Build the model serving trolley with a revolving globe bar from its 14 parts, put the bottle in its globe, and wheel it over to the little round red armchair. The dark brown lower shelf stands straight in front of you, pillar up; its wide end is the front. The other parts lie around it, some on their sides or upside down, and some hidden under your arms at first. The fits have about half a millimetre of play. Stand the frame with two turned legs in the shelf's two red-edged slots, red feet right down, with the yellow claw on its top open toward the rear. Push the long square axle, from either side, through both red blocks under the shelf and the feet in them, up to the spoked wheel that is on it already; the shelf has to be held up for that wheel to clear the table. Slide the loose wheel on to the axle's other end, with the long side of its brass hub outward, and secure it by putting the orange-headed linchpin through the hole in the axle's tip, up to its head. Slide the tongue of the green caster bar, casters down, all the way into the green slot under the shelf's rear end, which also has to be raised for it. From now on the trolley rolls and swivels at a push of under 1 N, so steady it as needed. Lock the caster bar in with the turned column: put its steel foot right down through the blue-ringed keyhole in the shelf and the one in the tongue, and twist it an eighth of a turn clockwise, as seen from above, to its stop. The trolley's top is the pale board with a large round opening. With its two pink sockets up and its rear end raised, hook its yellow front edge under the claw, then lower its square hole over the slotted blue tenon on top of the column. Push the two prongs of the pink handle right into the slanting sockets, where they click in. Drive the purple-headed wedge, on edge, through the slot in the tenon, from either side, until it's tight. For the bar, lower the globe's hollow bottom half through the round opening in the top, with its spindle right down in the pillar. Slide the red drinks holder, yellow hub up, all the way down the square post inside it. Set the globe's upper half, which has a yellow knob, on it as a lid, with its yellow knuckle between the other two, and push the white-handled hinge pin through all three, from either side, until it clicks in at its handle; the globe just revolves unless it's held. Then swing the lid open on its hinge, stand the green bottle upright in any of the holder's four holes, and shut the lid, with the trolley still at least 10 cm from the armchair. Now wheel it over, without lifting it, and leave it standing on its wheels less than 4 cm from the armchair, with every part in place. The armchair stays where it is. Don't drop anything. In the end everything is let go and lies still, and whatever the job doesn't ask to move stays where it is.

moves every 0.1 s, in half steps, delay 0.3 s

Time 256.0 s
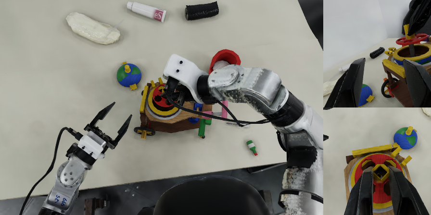C568 R500630313429567523533502594016e565608282 L478630303559481578579530447044e440632224

R498502502500506498490
R496504502502510496490
R496506498502508496490
R498506496
R496506496
R496508496
R496510498
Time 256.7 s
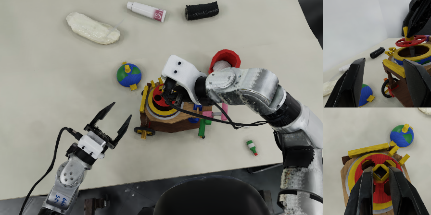C568 R500631314432568527538500593016e564609282 L478630303559481578579530447044e440632224

R496514498e508500497
R496516500e508500497
R496516498
R496514498
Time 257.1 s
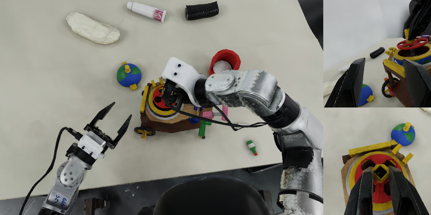C568 R500633314432568527538501593016e565610282 L478630303559481578579530447044e440632224

R500514498
R500516498
R500514500
R498514500
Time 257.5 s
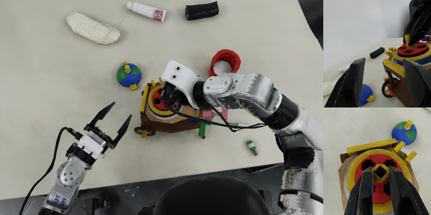C568 R500636313431568527537501593016e566610282 L478630303559481578579530447044e440632224

R498514500
R498512500
R498510500
R498510498
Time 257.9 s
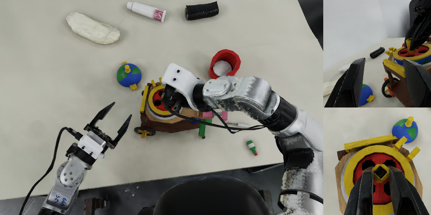C568 R500638313432568527538501593016e566612281 L478630303559481578579530447044e440632224

R498510498
R498508498
R500508498
R500508498
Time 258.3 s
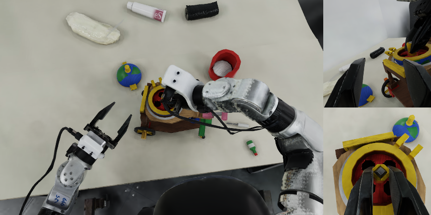C568 R500640313431567527537501593016e566613281 L478630303559481578579530447044e440632224

R500508498
R502508498
R500508498
R502508498
R502508498
R500500500500500500490
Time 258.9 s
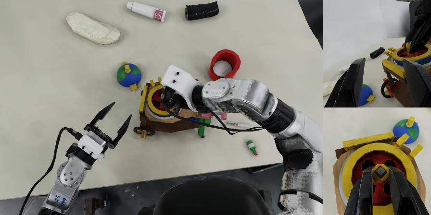C568 R499640314431567527537500593016e567613281 L478630303559481578579530447044e440632224

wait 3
R500500500500500500514
R500500500500500500513
R500498500500500500509
R496492502
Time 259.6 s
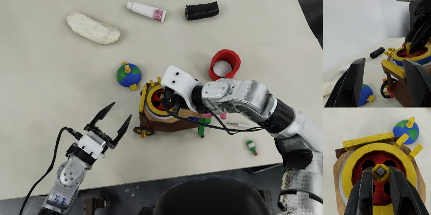C568 R499640314430566528537500593016e566613281 L478630303559481578579530447044e440632224

R496492502
R496492502
R500472500 L490512521492494501500
R502450498 L479524542484488500500
R507450505502500504500 L475542560478484497500
R512460516501500506500 L476554566474484495500
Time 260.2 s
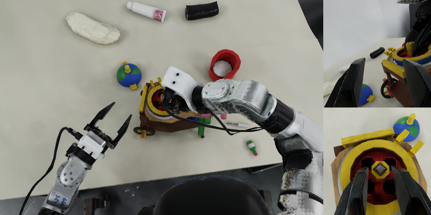C568 R500641313432568527537500593027e566614281 L478630303559481578579530447044e440632224

R512468519501500508500 L480560568474484495500
R517472526505500509500 L484564567472484497500
R525478529503500506500 L487566563472486497500
R529482532505500507500 L489566563472486497500
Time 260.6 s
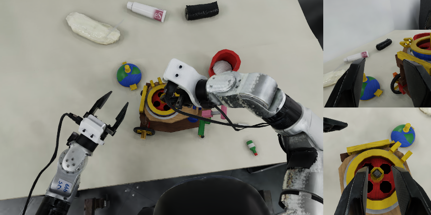C568 R500633314430566527536500593027e567609282 L475635314552489584584525451044e441634231

R522490523 L493550543478490497500
R529488524504500504507 L497552542476488497500
R543490527502500504507 L498554550474484497500
R547488530 L500552554474484495500
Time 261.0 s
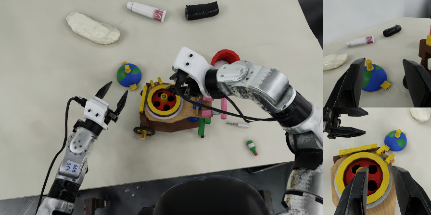C568 R504629319427562528536500593027e569607281 L472644325545500589588517456044e445637239

R557492529504502504500 L499548544474484497500
R569494530 L502542538474484497500
R579492533504500504500 L506536539472484497500
R550496522 L505524525482490498500
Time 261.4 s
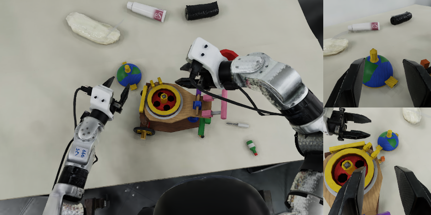C568 R509627323425559529535500593034e572606279 L472651333538510592592510461044e449638246

R554506518502500502507 L506520521484490500500
R565510516502500502507 L509514523484488500500
R584512520 L512512532480486498500
R555506512 L510510519486492498500
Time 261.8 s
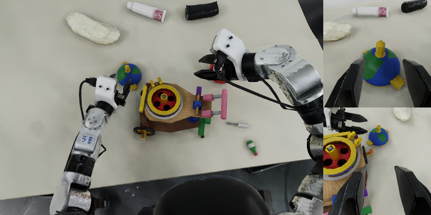C568 R521626327423557529535500594035e577605276 L471657340528524593595504470044e453637252

R556514506502500502500 L507508509492498499500
R564524499 L508502501
R582528502504502502500 L510498503
R554514500 L514494504
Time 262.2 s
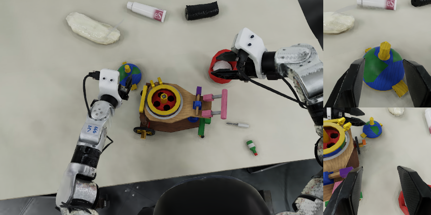C568 R532628330422556530535499594040e580606273 L471659344522532592597501477044e455636256

R549518496 L512494503
R554528488 L510496501
R568538486 L508496501
R547520491 L506496501
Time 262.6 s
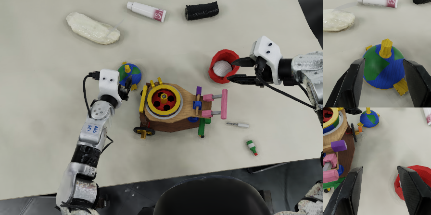C568 R542633329422555530535499594040e584608270 L471659344521533592597501477044e456636257

R544524489504500502500 L504496500
R547536479
R558550472
R538524482
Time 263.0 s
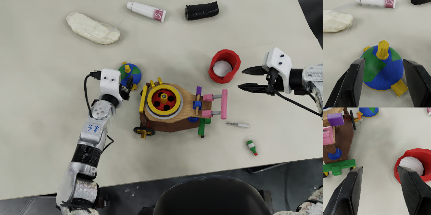C568 R551639327422554530535500594040e586611267 L472659344522532592597501476044e456636257

R532526482
R535538474504500502500
R542554465
R529530479
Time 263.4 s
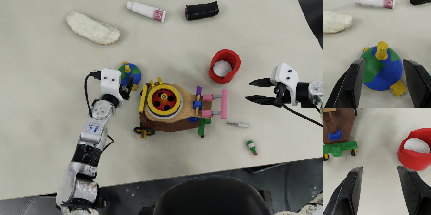C568 R558648323421554529535500594040e588614263 L473659344523532592597500476044e456636257

R523532474
R522540468502500502500
R524548465
R519536474
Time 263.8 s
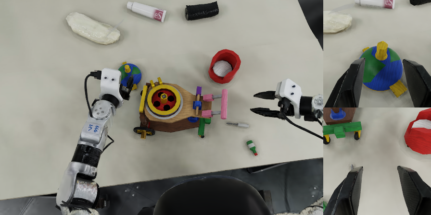C568 R563656317421554529534499594040e589618260 L473659344523532592597500476044e456636257

R515530478502500502500
R508526479
R508524481
R508520483498500500500
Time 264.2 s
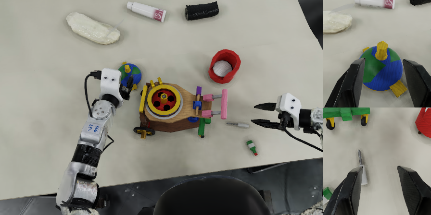C568 R566664312420553529533499594040e589622258 L473659344523532592597500476044e456636257

R506516487
R508516485
R508518483498500500500
R506518485
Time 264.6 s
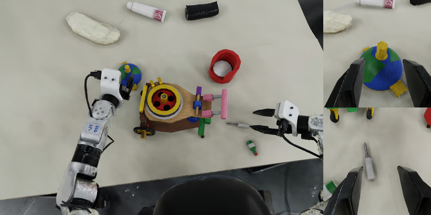C568 R566667309419552528532499595040e589624257 L473659344523532592597500476044e456636257

R506516487
R507512489
R507508491
R509506493
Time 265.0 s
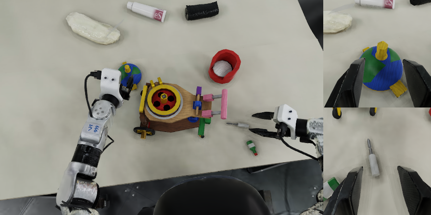C568 R565669307418551528532499595040e588626256 L473659344523532592597500476044e456636257

R509506493
R509506495
R507504495
R507504495
R504504496
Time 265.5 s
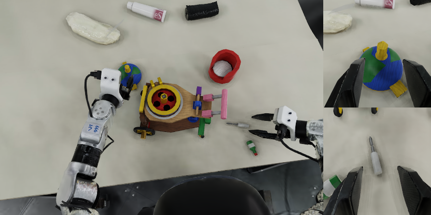C568 R566670307418551528532499595040e588626256 L473659344523532592597500476044e456636257

R504502498
hold
hold
hold
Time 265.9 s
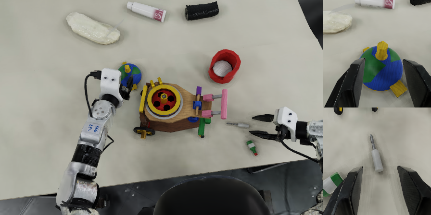C568 R566671306419552527532500595040e588626256 L473659344522532592597500476044e456636257

R492506501500496500500 L501504512
R484510502500494500500 L501506522
R481512504500492500500 L499512524
R482514502498492500500 L498516518500502502500
R486512500498494498500 L499514512
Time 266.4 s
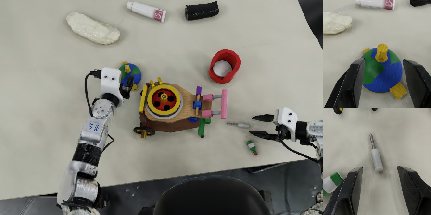C568 R566671306419551527532500595040e588626256 L473658345523532592597500476044e456635258

R488510501498496498493 L501512512500502502493
R486510500500496500493 L505512513500502502493
R483508504 L505514513
R486510502 L503514510
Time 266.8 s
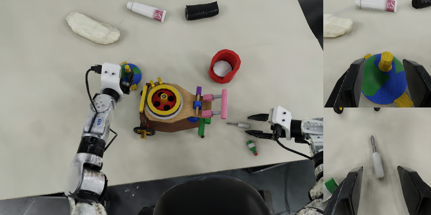C568 R564673307418552524529500596039e586628258 L473659349523531592597499476043e460634262

R490506501500498498494 L502510504498500504493
R492504501500498498494 L502508500498502504493
R494502499 L504506498498502502495
L504506498
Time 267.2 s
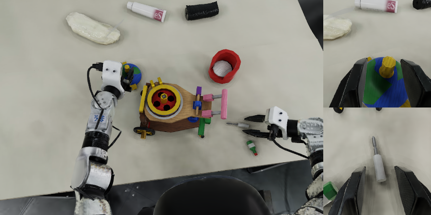C568 R562674307418551524528500596033e585629259 L473660351523531592597499476038e463632265

L506504499
L506504499
R498502500498500500492 L506504499500502502492
R498502500498500500492 L504502500500502502492
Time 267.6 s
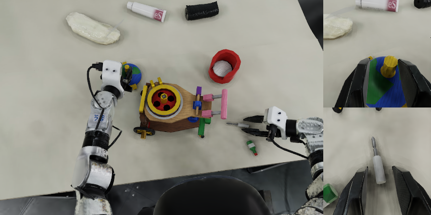C568 R561674307418552524528500596028e585629259 L473661351522531592597500476033e464632265

L502500500500502502495
hold
hold
hold
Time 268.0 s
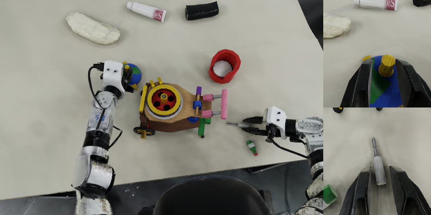C568 R561674307418552523527500596021e585629259 L473661351523532592597500476027e464632265

R500500500500500500480 L500500500502500500474
R500500500500500500480 L500500500500500500474
R500502500500500500492 L500500500500500500487
R500502498500500500492 L498502500500500500487
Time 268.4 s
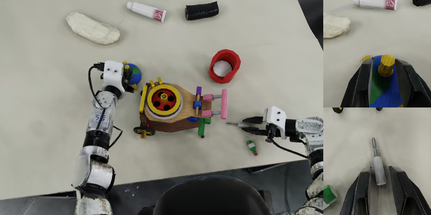C568 R561674307418552523527500596015e585629259 L473661351523532592597501475020e464632265

R500500498500500500492 L498500500500498500487
hold
hold
hold
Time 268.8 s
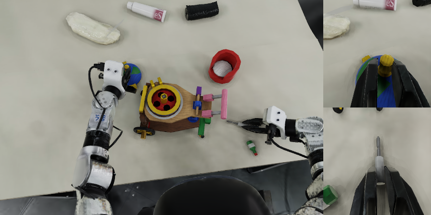C568 R561674307418552523527500596010e585629259 L473661351524532592597501475015e464632265

hold
R504480500500504502492 L497476494
R508458503500506504492 L495454487
R502432518503508508492 L500420482498510498490
R496414538509508513492 L508396479499518494490
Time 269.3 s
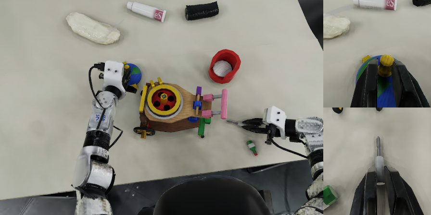C568 R561674307418552523528500596010e586628258 L473661351523532592597501476015e463632265

R494404552508508515492 L512384469497516494490
R493396562508508517492 L525378461497514492490
R485394561508506517492 L540380450499510492490
R481396556508506517492 L547388443499506494490
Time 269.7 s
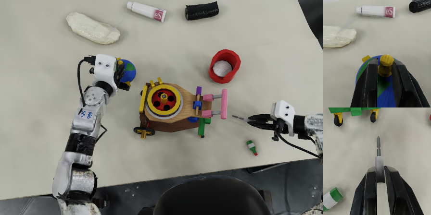C568 R563665310418551527532502595010e589622257 L471648347526534590596502471015e454629261

R470398549508506515492 L558400436501504494490
R457398543508502515492 L562410431
R448408532508500515492 L562432435
R447420524507498513492 L559450440
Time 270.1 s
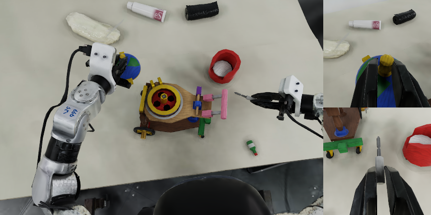C568 R560649320415543531535501594010e589617261 L477629339532535588594500466015e449624259

R450430518507498511492 L553462446
R442432515507496511492 L553474446
R434434512507494511492 L555484444500502496490
R437440509507494511492 L550490451e527516513
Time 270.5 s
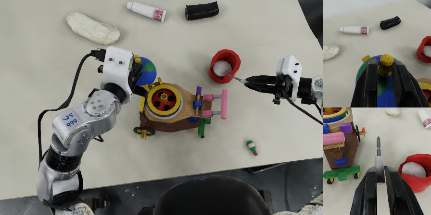C568 R552637325413538532535502594010e588613264 L488618328533534588594499466015e450623261

R427450504507492511492 L539502458500502496490e522520505
R425458501507490509492 L528514465498504498490
R432460500507490509492 L517516474
R444470499507492507492 L512516487496496498490
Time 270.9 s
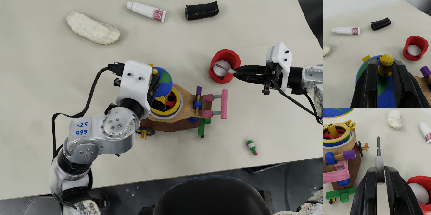C568 R542629327411535531533502594010e586611266 L498616319534533588593499464015e454626263

R450478498505492507492 L504516496494490497490
R454476497505492507492 L500516502494488499490
R462476498505494507492 L498516504494490499490
R468478498505494505492 L498514504494490499490
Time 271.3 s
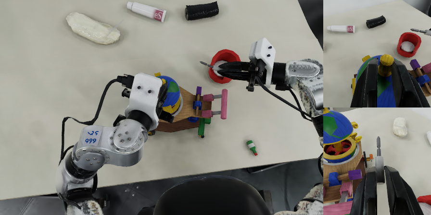C568 R532627327409532527530502596010e584612269 L501618315534533588593499464015e456628263

R470476499507494507492 L498512504494490499490e494494499
R472476499507494505492 L498512502494490499490e492492499
R472478497507494505492 L500512502496490498490
R472478497505494505492 L502512502496492498490
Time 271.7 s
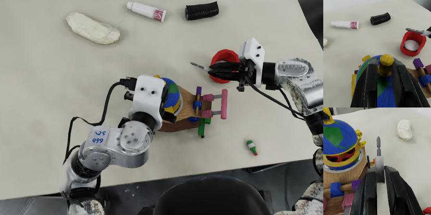C568 R527627326408532525527503596010e582612271 L501620315528535589595499470015e457629263

R476478499505496505492 L498508504496492498490
R484478500505496505492 L495506505498494500490
R488478501507496505492 L498504504e494494499
R490478499507496505492 L496502504e492494499
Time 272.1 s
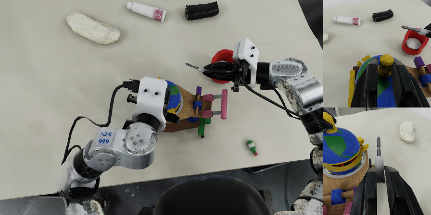C568 R524627326408531524526503597010e581613271 L502622315525537590596499474015e457628263

R490476501507498505492 L498500504
R492478501507498505492
R492480499505498505492 L496498504
R494484499 L496498504
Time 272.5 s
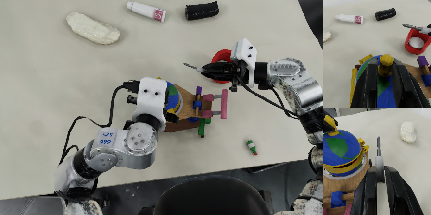C568 R523627326408531523525502597010e581613272 L502622315523538590597499475015e456628263

R496488500 L496498504
R498494500 L496500502
L498498502
hold
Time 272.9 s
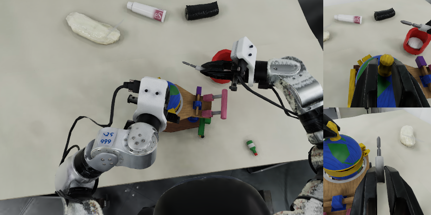C568 R522625326407529523524501597010e581613272 L502622315523538590597498475015e456628263

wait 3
L502504498500496500490
L504504496502492500490
L504508496
L504510496
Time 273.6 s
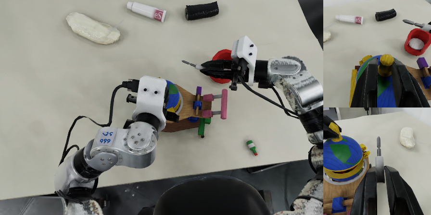C568 R522624326407528523524500597010e581613272 L501622315523538590597498476015e456628263

L502512498e491498495
L504512498e489496495
L504514496
L506514497
